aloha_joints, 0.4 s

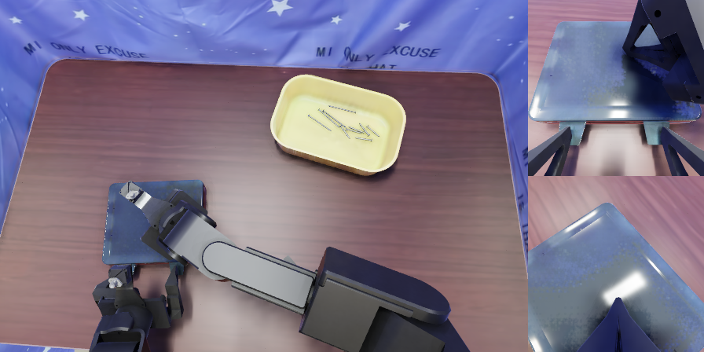R joints -34 -1 75 -80 -33 -15 51, 365 198 52, 33 54 -78, 85 -53 -1, 0. L joints -30 -3 -6 118 0 12 -38, 260 206 48, 76 8 -65, 10 -100 0, 87. Camera 232 -24 723, 31 6 -95, 7 -100 -4
[-0.530, -0.047, -0.100, 2.061, 0.000, 0.203, -0.658, 0.87, -0.594, -0.021, 1.316, -1.388, -0.575, -0.261, 0.891, 0.00]

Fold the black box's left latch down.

[-0.519, -0.050, -0.096, 1.989, 0.017, 0.198, -0.619, 0.88, -0.605, -0.023, 1.325, -1.380, -0.580, -0.257, 0.905, 0.00]
